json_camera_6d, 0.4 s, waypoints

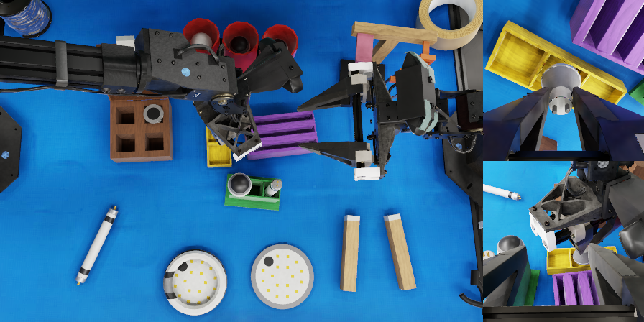R 89 -48 590, -97 6 24, -1 -98 17, 46. L -31 -62 721, -2 17 98, 54 83 -13, 16. Camera 757, 4 -17 -98
{"right": {"position": [0.089, -0.048, 0.590], "rotation": [-0.245, -0.166, -0.955, -0.013, -0.985, 0.174], "gripper": 0.046}, "left": {"position": [-0.031, -0.062, 0.721], "rotation": [0.843, -0.526, 0.113, 0.537, 0.833, -0.134], "gripper": 0.016}}

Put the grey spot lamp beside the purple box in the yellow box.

{"right": {"position": [0.089, -0.048, 0.590], "rotation": [-0.244, -0.167, -0.955, -0.013, -0.984, 0.175], "gripper": 0.047}, "left": {"position": [-0.036, -0.058, 0.733], "rotation": [0.842, -0.521, 0.139, 0.536, 0.836, -0.118], "gripper": 0.009}}
